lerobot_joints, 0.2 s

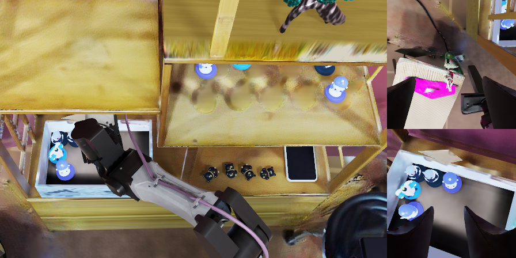R joints 50 105 74 -7 24 21, 363 108 135, 77 29 -57, 32 -95 -5, 40. L joints 35 99 124 -93 17 33, 280 391 308, 45 -4 -89, -3 -100 3, 87. Camera -110 -6 1166, 43 -10 -90, -3 -100 9
{"right_j1.pos": 49.6, "right_j2.pos": 104.9, "right_j3.pos": 73.5, "right_j4.pos": -6.8, "right_j5.pos": 23.6, "right_j6.pos": 21.0, "right_grip.pos": 45, "left_j1.pos": 35.4, "left_j2.pos": 99.2, "left_j3.pos": 124.0, "left_j4.pos": -93.4, "left_j5.pos": 17.0, "left_j6.pos": 33.3, "left_grip.pos": 100}

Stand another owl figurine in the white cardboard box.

{"right_j1.pos": 52.7, "right_j2.pos": 95.0, "right_j3.pos": 66.3, "right_j4.pos": -9.1, "right_j5.pos": 26.0, "right_j6.pos": 20.4, "right_grip.pos": 45, "left_j1.pos": 35.4, "left_j2.pos": 99.2, "left_j3.pos": 124.0, "left_j4.pos": -93.4, "left_j5.pos": 17.0, "left_j6.pos": 33.3, "left_grip.pos": 100}
